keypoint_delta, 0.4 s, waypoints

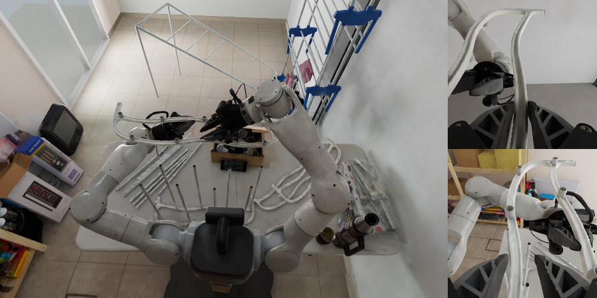R -52 631 484, -82 56 -6, -8 -1 100, 31. L -109 656 568, 85 -52 1, -1 0 100, 14. Camera 1379, 1 83 56, 100 -1 0

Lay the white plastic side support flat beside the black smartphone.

R497511495502501494500502503 L500500499500500486500501515
